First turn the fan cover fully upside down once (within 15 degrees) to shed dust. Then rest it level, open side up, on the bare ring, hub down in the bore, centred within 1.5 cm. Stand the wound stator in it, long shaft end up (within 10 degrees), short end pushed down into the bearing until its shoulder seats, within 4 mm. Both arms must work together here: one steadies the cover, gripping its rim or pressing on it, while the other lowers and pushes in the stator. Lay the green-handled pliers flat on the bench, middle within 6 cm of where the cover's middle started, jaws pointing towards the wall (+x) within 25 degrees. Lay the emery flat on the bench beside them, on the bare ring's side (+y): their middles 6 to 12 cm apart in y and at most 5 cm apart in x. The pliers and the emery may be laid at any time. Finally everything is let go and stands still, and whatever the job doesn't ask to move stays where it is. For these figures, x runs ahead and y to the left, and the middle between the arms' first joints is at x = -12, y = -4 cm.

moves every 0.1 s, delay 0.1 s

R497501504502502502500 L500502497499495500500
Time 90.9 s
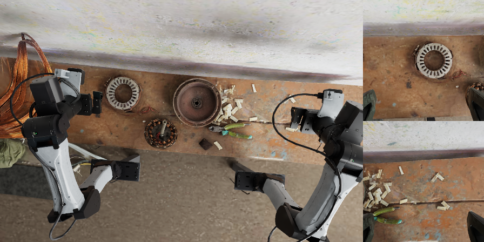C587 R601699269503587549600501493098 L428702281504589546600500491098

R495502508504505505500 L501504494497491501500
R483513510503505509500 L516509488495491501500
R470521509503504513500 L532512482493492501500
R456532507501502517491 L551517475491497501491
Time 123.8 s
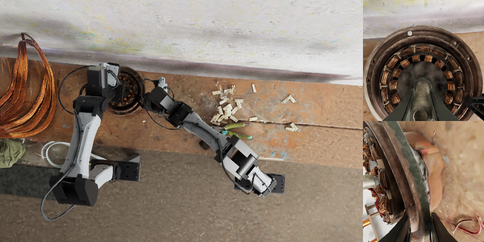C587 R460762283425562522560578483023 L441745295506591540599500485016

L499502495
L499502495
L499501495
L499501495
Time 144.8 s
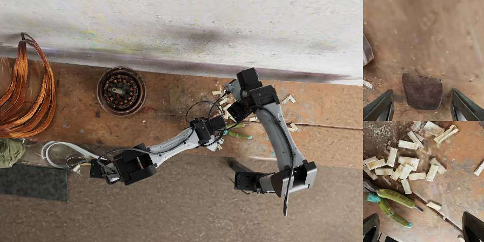C587 R560747276501600499575499567088 L518775247499600501450501413059

L498509499500500501489
L497511499500500502493
L497511499500500502490
L497511500500500502493
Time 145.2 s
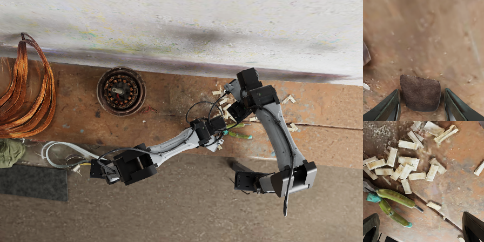C587 R560747276501600499575499567088 L518776246499600500450500414046

L498511501500500501490
L498511502501500501494
L499511503501500501491
L499511503501500501493
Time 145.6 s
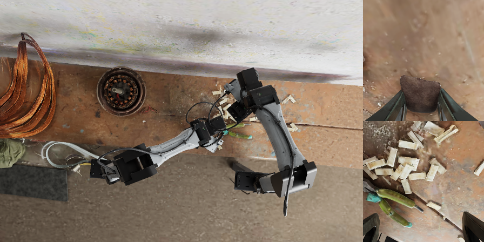C587 R560747276501600499575499567088 L518776245498600499449498414035

L500511503501499500495
L500511503501499500495
L500511503501500500495
L500511502501500501505
L500511502
L500511502
L500511503
L500511503
L500511503
L500510502
L500511502
L500511502
L500511503
L496508501501500502500
L492505499500501504500
L490496504500502503500
L488487510
L482482522501495501500
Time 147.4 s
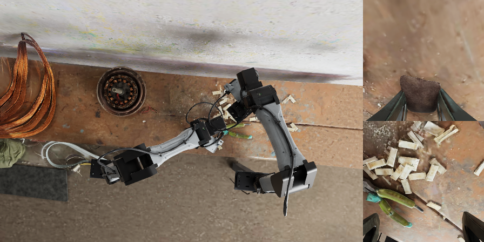C587 R560747276501600499575499567088 L517776245498600499448498415034

L475477534501486500500
L472476541502477499500
L473475542503470498500
L476478537503466498500
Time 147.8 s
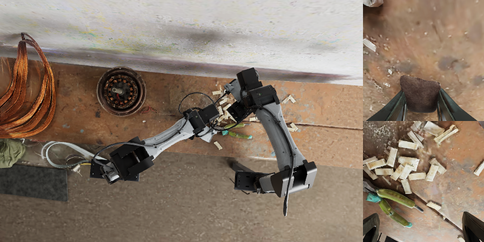C587 R560747276501600499575499567088 L510775256496600499460497408034

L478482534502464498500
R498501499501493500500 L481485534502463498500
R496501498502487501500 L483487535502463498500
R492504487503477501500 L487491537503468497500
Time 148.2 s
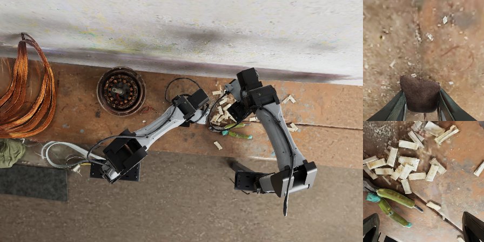C587 R560747276501600499574499567088 L504774265496600499488498401034

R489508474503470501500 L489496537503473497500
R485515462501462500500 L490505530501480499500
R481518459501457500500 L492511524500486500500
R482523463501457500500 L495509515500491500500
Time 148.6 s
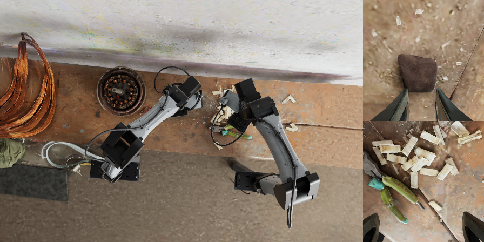C587 R557748267500600503551498586088 L499775277498600500517500401030

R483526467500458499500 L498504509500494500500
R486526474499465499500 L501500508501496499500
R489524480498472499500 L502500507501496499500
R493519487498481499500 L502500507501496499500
